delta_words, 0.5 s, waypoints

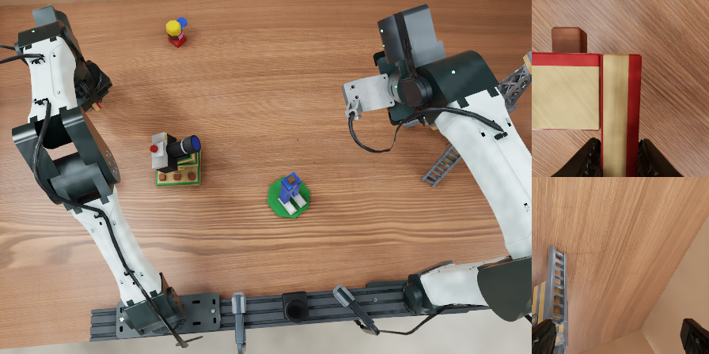R 226 651 383, 14 84 52, -30 -47 83, 75. L -392 824 438, -12 99 6, 67 4 74, 15. Camera 883, -1 95 31, 100 1 0

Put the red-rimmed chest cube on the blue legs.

R left 79 down 18 away 5 tipaway 8 ccw 18 tipleft 17 close 6 L right 54 up 25 away 1 tipaway 2 cw 25 tipright 4 close 15
